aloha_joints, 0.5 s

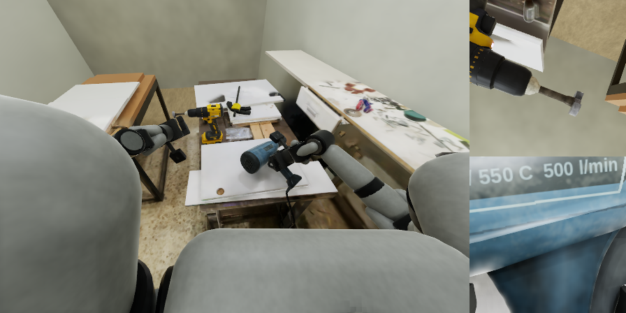R joints -10 41 -21 -127 44 73 8, 499 -127 107, 44 26 -86, 55 -83 3, 70. L joints -56 81 -76 -117 -72 13 -22, 540 290 238, 85 -1 -53, -22 91 -36, 90. Torso joints 579. Base. Camera 66 59 604, 68 -1 -73, 0 -100 1
[-0.984, 1.415, -1.318, -2.045, -1.252, 0.227, -0.381, 1.00, -0.168, 0.716, -0.365, -2.221, 0.773, 1.270, 0.135, 0.78, 0.579, 0.000, 0.000, 0.000]

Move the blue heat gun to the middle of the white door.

[-0.984, 1.415, -1.318, -2.045, -1.252, 0.227, -0.381, 1.00, -0.252, 0.479, -0.469, -2.093, 0.643, 1.377, 0.142, 0.32, 0.579, 0.000, 0.000, -0.001]
